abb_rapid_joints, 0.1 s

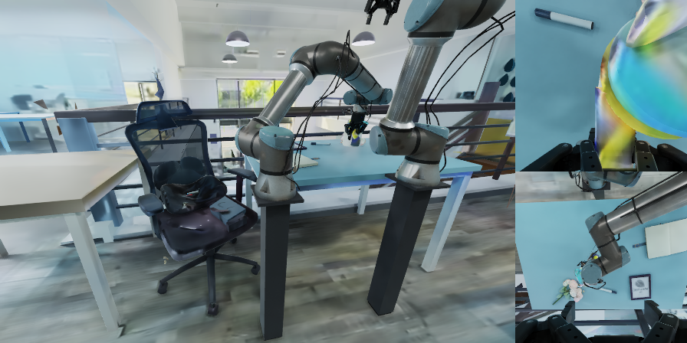R joints 74 -104 54 -57 -87 -15, 350 -262 664, 29 -3 -96, 2 100 -3, 87. L joints 24 -47 68 -120 -80 119, 494 -339 101, 22 -6 -97, -8 -100 5, 40. Camera -661 506 350, 92 -18 -34, -19 -98 0
T_ROB_R: MoveAbsJ [73.5,-104.1,54.4,-56.8,-87.1,-15.4], vmax, fine, tool0;
T_ROB_R: g_MoveTo 86.9;
T_ROB_L: MoveAbsJ [24.4,-46.5,67.6,-119.8,-79.7,119.5], vmax, fine, tool0;
T_ROB_L: g_MoveTo 39.7;

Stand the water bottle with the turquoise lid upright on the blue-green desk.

T_ROB_R: g_MoveTo 87.6;
T_ROB_L: MoveAbsJ [24.3,-46.3,68.2,-120.8,-79.3,119.1], vmax, fine, tool0;
T_ROB_L: g_MoveTo 0.5;
